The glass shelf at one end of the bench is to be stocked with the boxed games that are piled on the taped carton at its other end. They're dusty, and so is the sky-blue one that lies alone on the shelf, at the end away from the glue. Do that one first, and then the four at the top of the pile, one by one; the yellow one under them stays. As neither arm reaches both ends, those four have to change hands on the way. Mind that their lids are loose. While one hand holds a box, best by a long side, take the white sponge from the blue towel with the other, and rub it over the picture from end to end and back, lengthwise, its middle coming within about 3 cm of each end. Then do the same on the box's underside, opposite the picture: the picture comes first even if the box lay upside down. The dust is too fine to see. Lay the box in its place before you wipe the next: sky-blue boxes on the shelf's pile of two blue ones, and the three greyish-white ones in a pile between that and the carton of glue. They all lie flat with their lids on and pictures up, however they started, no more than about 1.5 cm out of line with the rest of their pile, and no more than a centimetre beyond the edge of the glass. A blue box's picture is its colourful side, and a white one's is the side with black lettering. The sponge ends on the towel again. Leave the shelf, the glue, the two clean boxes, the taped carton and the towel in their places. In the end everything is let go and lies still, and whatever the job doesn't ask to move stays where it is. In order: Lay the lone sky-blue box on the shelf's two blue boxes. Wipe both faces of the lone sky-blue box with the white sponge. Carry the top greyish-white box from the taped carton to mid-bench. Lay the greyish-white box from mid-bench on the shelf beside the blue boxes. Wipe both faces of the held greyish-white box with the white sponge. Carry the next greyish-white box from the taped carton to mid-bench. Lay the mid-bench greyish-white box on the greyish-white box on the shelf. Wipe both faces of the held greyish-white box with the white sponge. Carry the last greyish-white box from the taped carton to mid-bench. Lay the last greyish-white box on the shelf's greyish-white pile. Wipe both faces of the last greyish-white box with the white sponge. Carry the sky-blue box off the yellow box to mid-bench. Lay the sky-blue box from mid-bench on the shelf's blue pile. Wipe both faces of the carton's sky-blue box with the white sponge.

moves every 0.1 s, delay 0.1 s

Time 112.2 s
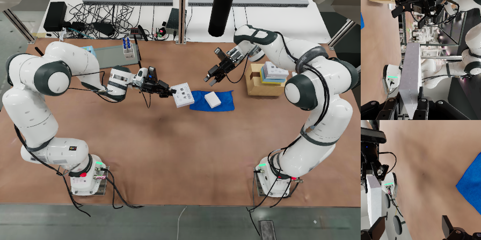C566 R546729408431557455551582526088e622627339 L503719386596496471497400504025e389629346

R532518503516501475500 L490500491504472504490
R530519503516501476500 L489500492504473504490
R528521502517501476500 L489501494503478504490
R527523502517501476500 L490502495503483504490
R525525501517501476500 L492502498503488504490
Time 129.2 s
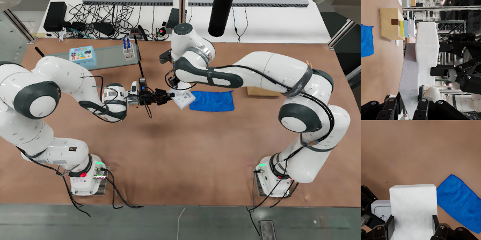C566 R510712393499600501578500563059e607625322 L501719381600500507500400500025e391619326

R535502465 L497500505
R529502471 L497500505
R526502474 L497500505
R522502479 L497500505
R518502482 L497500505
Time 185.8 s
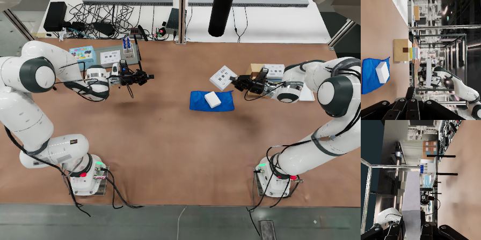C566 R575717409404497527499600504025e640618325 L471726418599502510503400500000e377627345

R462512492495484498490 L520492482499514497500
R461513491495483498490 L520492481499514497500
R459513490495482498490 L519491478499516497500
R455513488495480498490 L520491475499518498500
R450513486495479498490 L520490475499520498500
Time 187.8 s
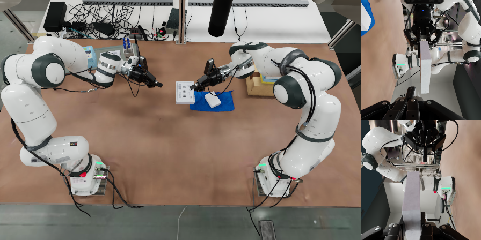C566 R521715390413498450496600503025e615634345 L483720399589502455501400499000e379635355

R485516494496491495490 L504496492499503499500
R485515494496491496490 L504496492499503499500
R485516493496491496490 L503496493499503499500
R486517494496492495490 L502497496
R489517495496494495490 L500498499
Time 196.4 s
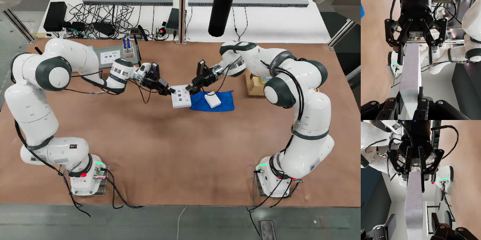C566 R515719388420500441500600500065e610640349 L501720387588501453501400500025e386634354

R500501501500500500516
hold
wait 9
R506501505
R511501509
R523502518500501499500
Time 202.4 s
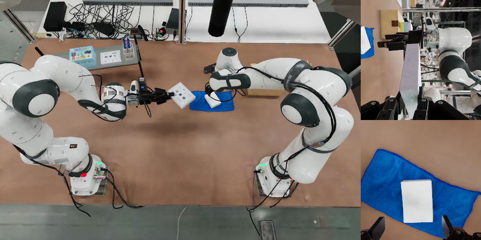C566 R564760412499600499590501543088e612624326 L500719383600500508500400500024e390619327

hold
hold
hold
hold
hold
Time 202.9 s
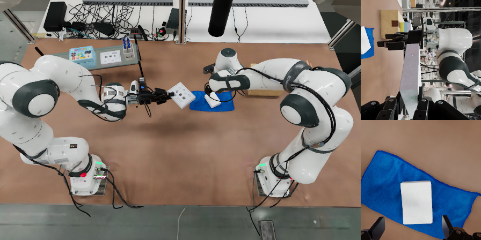C566 R564760412500600500590500543088e611625326 L500719383600500508500400500024e390619327

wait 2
R501507500
R501515499500499500500
R502527499
R502535497499498501500
R500536496499497501500
R498527497498498502500
R497522498498498503500
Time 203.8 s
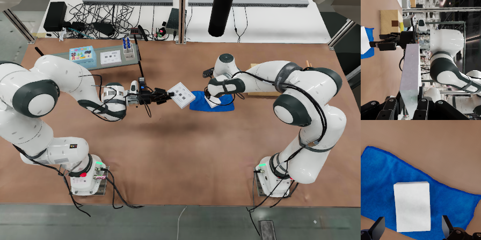C566 R565769412503600502590497544088e607627328 L500719383600500508500400500024e390619327

R496517499498499504500
R496515499498499504500
R496514499498499504500
R496513499498499503500
R496511499498499503500
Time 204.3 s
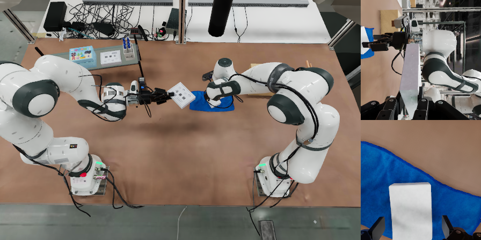C566 R566775412503600502590497544088e604630331 L500719383600500508500400500024e390619327

R496511499498499503500
R495511500498499504500
R495511500498499504500
R495508500497499504500
R495505500497499504500
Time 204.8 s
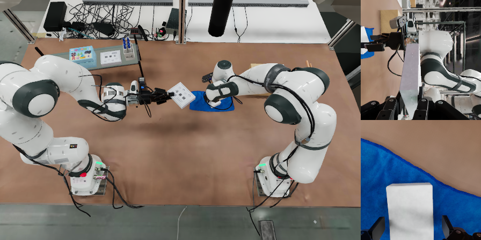C566 R566778412503600502590497544088e603632332 L500719383600500508500400500024e390619327

R495503501498499504500
R494501501498499504500
R494501501498499503500
R494501500498499503500
R494501500498499503500
R494501500498499503500
R494501500498499503500
R494501500498499503500
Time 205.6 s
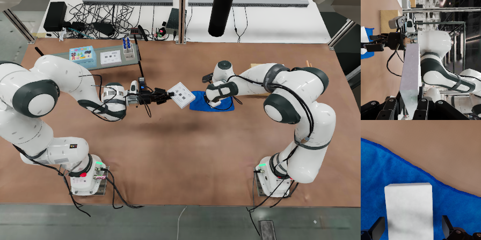C566 R566779412503600502590497544088e602632333 L500719383600500508500400500024e390619327

R495501500498499503500
R497501501
hold
hold
hold
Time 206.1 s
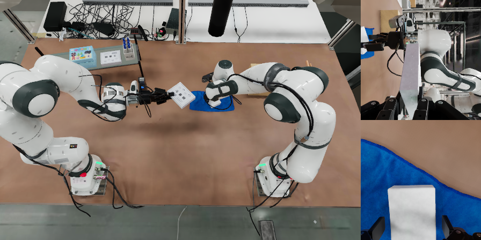C566 R565779412500600501589500545088e603632333 L500719383600500508500400500024e390619327

hold
hold
hold
hold
hold
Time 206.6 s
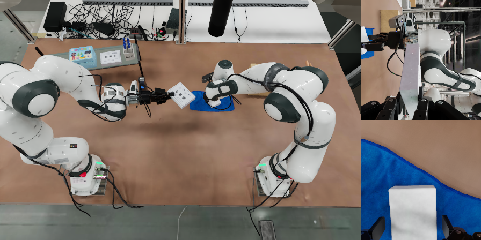C566 R564779412500600500589500545088e603633334 L500719383600500508500400500024e390619327

hold
hold
R500500499500500500460
R500500499500500500460
R500500499500500500460
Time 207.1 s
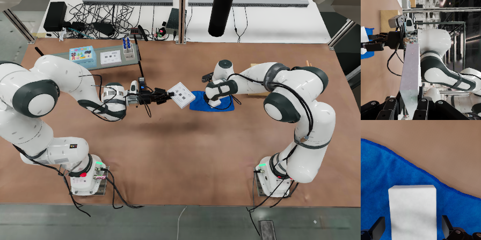C566 R564779412500600500589500545079e603633334 L500719383600500508500400500024e390619327

R501500500500500500460
R501500500500500500460
R501500500500500500460
R501500500500500500460
hold
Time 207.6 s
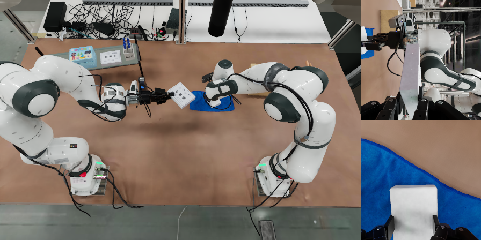C566 R564779412500600500589500545059e603632333 L500719383600500508500400500024e390619327

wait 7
R500494499
R500487499
R499468498
R498450497500499500490
R498431496501497500490
R498419494501497499490
R498414491501497499490
R498415489
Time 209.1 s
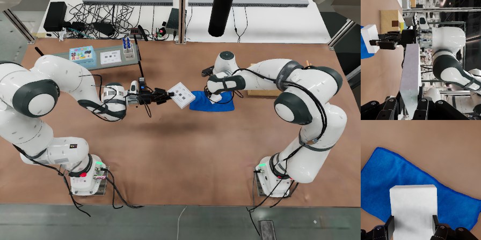C566 R562763413499600499587502549059e610626329 L500719383600500508500400500024e390619327

R499417489502498499490
R500420490502498498490
R500422491502497498490
R499423492502498498490
R496425491502498498490
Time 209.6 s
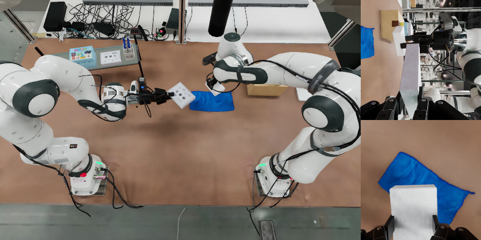C566 R560734409498600498584503554059e624618319 L500719383600500508500400500024e390619327

R493426489502498498490
R484431483503497497490
R477436478503497497490
R472452474503497497490
R470466472503498497490
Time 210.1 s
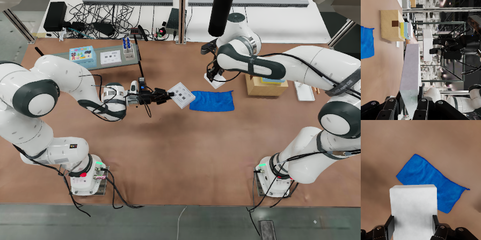C566 R554708403497600497580504559059e631615314 L500719383600500508500400500024e390619327

R472477474503499497490
R472487474504500496490
R471492474504500497490
R470495474504500497490
R469499474503500497490
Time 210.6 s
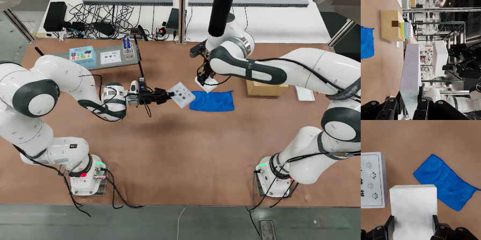C566 R540701391497600497577504564059e630615312 L500719383600500508500400500024e390619327

R467502475503500497490
R467504477503501497490
R470511482503501497490
R475515487503502497490
R480517492503502498490
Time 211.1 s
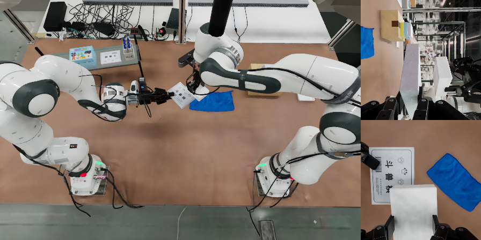C566 R529702380498600497575503567059e626616311 L500719383600500508500400500024e390619327

R484514497504503499490
R488513501504503499490
R492512502503503500490
R494511503503503500490
R495512503503503500490
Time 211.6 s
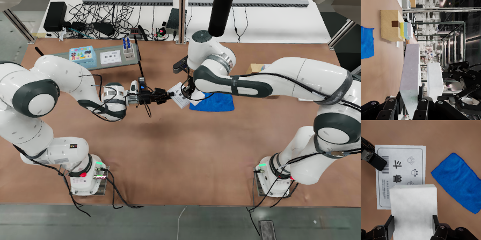C566 R525707378500600497574502567059e623617312 L500719383600500508500400500024e390619327

R496512502503503500490
R497511501503503500490
R497510501503503500490
R498510501503503500490
R498507501503503500490
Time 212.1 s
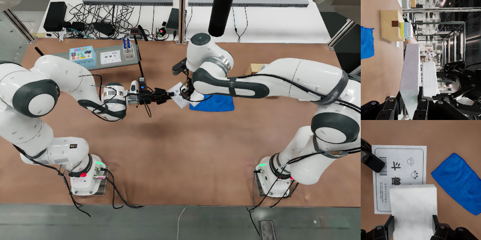C566 R524710378500600497574502567059e622617312 L500719383600500508500400500024e390619327

R498506501503503500490
R498504501503503500490
R498503502503503500490
R498503502503503500490
R498503502503503500490
R498503502503503500490
R498503502503503500490
R498503501503503500490
